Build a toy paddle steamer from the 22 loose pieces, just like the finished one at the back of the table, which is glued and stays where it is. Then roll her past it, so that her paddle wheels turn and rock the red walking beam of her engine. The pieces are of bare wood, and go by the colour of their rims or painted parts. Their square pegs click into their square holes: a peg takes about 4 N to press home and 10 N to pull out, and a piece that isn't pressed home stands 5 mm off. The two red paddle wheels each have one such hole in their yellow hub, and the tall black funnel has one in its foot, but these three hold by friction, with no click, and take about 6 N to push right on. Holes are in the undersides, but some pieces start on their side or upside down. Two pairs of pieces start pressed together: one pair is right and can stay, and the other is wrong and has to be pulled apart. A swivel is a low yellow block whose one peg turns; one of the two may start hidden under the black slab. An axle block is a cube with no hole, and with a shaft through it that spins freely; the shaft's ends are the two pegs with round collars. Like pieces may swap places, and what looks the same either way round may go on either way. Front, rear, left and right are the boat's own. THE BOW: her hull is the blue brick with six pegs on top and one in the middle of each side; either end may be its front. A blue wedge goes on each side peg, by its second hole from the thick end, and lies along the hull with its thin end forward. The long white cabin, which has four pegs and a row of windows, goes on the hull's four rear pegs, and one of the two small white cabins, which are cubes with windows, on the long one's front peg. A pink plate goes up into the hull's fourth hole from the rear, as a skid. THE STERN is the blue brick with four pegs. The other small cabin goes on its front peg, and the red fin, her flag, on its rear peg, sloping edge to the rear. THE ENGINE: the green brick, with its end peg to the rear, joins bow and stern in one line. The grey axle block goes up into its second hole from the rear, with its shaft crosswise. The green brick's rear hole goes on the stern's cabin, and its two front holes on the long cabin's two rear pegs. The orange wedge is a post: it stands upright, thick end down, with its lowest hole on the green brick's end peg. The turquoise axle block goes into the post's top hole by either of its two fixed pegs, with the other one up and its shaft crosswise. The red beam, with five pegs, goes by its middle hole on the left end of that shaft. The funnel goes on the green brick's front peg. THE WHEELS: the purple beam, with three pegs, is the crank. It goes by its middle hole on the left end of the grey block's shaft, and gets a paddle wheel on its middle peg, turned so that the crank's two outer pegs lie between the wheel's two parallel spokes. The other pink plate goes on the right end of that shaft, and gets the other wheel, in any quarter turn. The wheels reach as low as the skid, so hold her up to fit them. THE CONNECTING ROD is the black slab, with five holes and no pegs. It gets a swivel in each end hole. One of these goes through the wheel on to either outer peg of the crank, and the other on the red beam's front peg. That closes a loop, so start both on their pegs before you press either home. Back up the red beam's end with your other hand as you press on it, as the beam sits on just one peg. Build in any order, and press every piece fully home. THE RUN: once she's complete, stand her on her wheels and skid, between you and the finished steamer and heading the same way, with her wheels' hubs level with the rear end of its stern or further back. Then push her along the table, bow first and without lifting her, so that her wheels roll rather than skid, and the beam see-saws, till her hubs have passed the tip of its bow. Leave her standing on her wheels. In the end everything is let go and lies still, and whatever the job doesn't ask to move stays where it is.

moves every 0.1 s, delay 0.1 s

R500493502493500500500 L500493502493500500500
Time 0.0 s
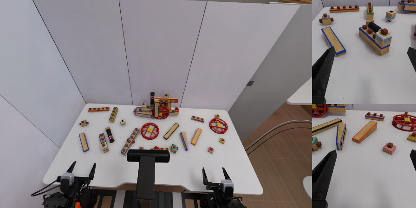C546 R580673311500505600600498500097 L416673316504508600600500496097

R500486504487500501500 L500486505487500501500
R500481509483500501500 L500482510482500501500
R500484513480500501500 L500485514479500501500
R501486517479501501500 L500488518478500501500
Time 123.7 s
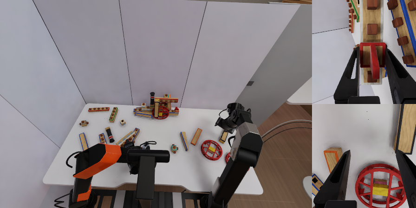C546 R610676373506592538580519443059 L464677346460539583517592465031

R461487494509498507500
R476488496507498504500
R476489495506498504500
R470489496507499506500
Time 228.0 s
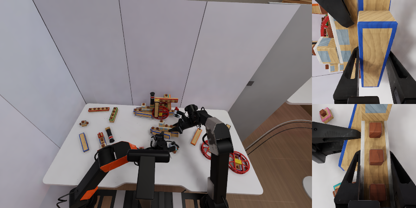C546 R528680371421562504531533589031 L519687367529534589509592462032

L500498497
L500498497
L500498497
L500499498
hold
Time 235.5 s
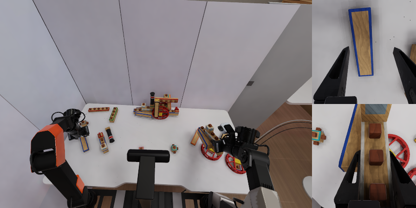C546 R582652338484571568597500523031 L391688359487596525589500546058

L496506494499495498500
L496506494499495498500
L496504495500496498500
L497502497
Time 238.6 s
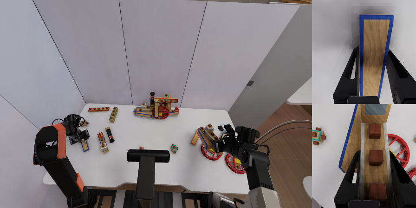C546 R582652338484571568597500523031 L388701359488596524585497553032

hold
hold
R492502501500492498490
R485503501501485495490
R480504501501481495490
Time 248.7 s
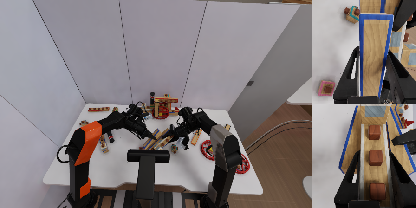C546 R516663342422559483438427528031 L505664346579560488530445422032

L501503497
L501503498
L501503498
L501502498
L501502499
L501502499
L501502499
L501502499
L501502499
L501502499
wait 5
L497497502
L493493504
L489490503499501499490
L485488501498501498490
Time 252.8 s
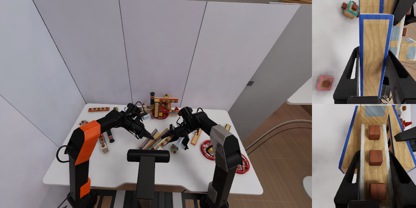C546 R516662342421558483439426528032 L502663346579560485529443423031

L502499499
L501499498
L502500497
L501501498
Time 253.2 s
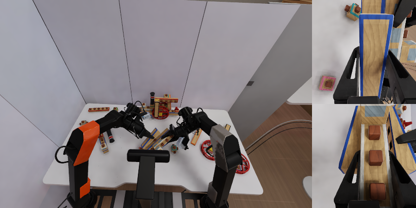C546 R516662342421559483439426528032 L502663346579560487530444423031

L502501497
L502501498
L503503498
L503504499
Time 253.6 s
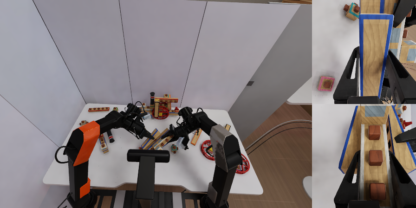C546 R516662342421559483439426528032 L503663346579560487530444423031

L503505498
L504505498
L503504498
L501503499
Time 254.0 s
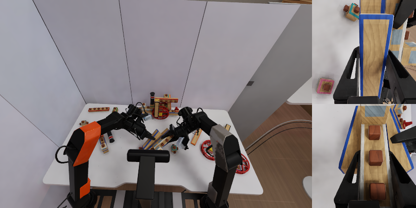C546 R516662342421559483439426528032 L504664345579560487530444423031

hold
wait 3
R499498500501499501490 L501504498499500501490
R498497501 L502506496
R497496501501500502490 L502507495499501502490
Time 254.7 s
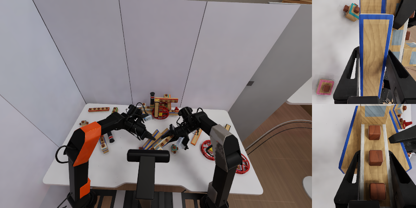C546 R516662342421559482439426528032 L505665345579560488530444423031

R496494502502500504490 L503508494
R495492503503499505490 L503509493497502502490
R494489503504499505490 L504511492497502502490
R493488503504499506490 L505512491496502502490
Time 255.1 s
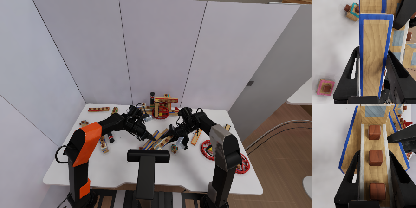C546 R515662342421558482439426528032 L505666345579561488531445422031

R493487503505499506490 L505514490496503502490
R493487503505499506490 L505512490496503502490
R493486503505499506490 L505511490496503502490
R493486503505499506490 L504511490496503502490
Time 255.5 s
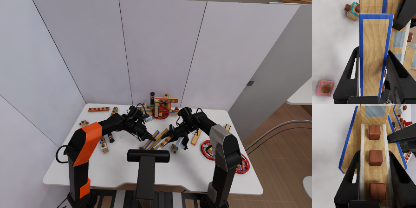C546 R515663342421558482439426528032 L505666345579561488531445423031

R493486503505499506490 L504511490496503502490
R493486503505499506490 L504511490496503502490
R493486503505499506490 L504511490496503502490
R495489502504499505490 L503507493497502501490
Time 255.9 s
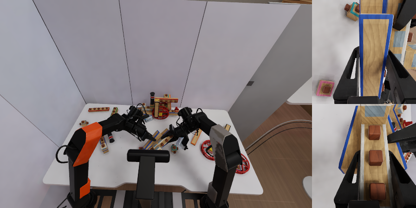C546 R515663342421558483439426528032 L505666345579561488531445423031

R497491502503499504490 L502504494498502501490
R498493501502499503490 L502502496
R500495501502500502490 L501500497499501500490
R501499500501500501490 L501499499
R502501499500500500490 L500497500500501499490
R502501499500500499490 L499495501
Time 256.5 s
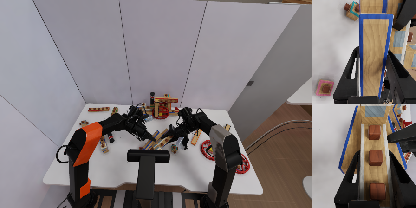C546 R515663341420558482440425529032 L505666345578561487531444423031

R502501499 L499496501
L500497501
L500497500
L500497500
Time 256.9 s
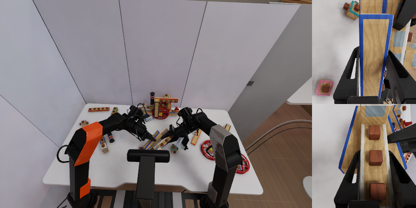C546 R515663341420558482440426529032 L505666345578561487531444423031

L500497500
L500497501
L500497501
hold
hold
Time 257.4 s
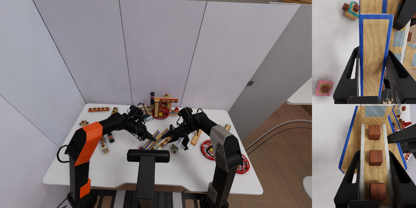C546 R515662341420558482440425528031 L505666345578561486530444423031

hold
L500499500
L500500500
L499501499500500500522
L499501499500500500522
L499500500500500500519
R497496499 L500502501
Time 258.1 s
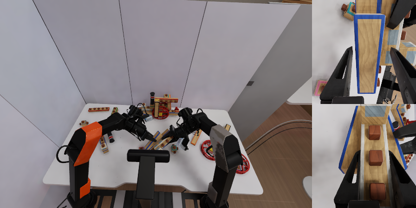C546 R516664341422560483438427528031 L505665344579560486529444423052

R498497500 L500504501
R499498500 L500504500
L500503500
hold
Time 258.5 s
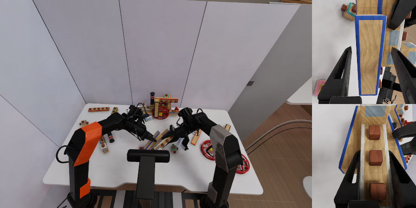C546 R516663341421559482439426528031 L505665345579560486529444423053

hold
L490494502
L480486503500500501500
L473494504505501507500
L472504503511504512500
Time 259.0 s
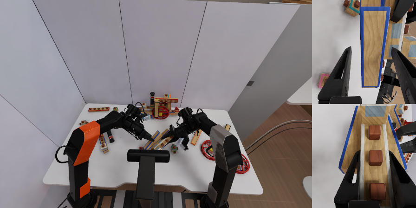C546 R516663341421559482439426528031 L500664345577563486530446421053

R506499503498505498490 L477516499511506514486
R512499506495511497490 L482521498510506514486
R519500509494516495490 L484523497510507515491
R521499509493517495490 L485524495509508516500
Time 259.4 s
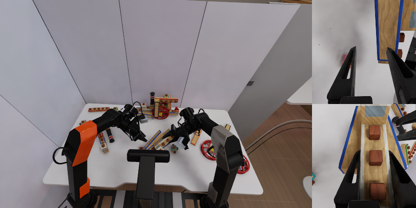C546 R518664343421560487440430538031 L491670347563578493532467411039

R522499508493518496490 L487523494508510515500
R523500509493518496490 L488524494508511515500
R524502509494518496490 L488525495507511516500
R523503509494519497490 L488526494506511516500
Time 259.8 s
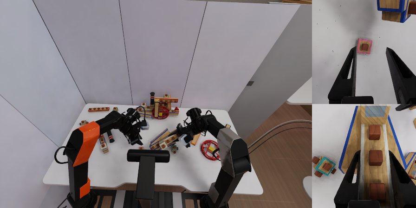C546 R527664346423564499448439560031 L485679346544590499525486404039

R523504508494519497490 L491529495505510514500
R524504508494518498490 L493531495504510512500
R524505508493518498490 L498520496502506507500
R524506508493519498490 L501509497500502503500
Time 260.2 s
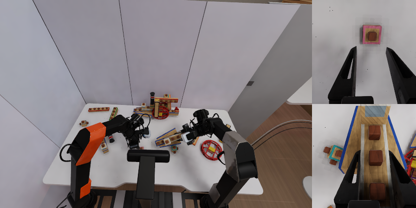C546 R535667350426567511465448578031 L481689345527596501514497401039

R523506508494519499490 L502502499
R523506507494519499490
R522506506494519500490 L501499499
R521506506494519500490 L501499499
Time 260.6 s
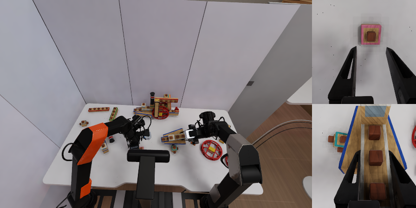C546 R544670353431569522487458590031 L481691345525597501513497401039

R521506506495519501490
R521505505495519501490
R520504504495519501490
R519503503495519502490
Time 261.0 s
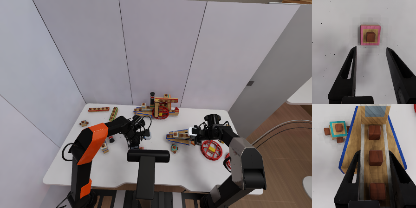C546 R552673355438571534516468594031 L481691345525597501512497401039

R518502502495519502490
R517501501495519502490
R515499501496519503490
R515498500496519504490
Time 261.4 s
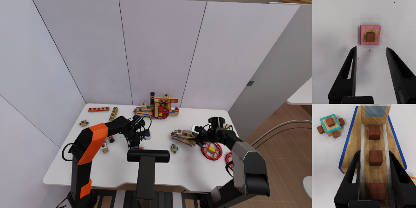C546 R558674356444571542539477589031 L481691345525597501512497401039

R514497498496519504490
R513496497497519504490
R512494496498518504490
R512492495498518504490
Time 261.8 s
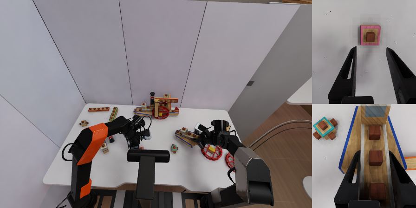C546 R563674354452571551565489575031 L481691345525597501512498401039

R511489494498519504490
R509488493498519505490
R508485490499518505490
R508483488499518505490
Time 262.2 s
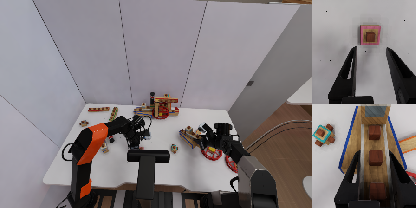C546 R567671352461571559583500555031 L481691345525597501512498401039

R508480485500519505490
R508478483500519505490
R511473480501516503490
R514469479502514501490
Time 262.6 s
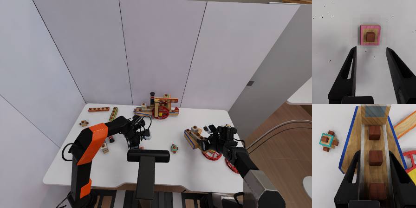C546 R569666346470571564593508535031 L481691345525597501512498401039

R514470483503512500490
R517475489503507497490
R517480494502503495490
R517484498502502495490
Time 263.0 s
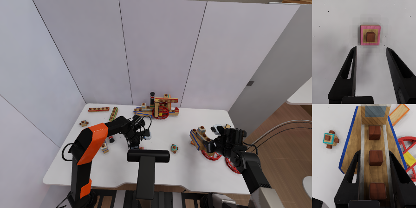C546 R574657340478571567597508524031 L481691345525597501512498401039

R513488499501501496490
R512491500500502497490
R510493500
R509494501500501498490
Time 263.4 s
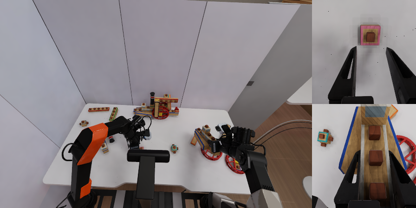C546 R578652339481571568597504523031 L481691345525597501512498401039

R508495500500501497490
R508495500500501497490
R509494500
R507496501
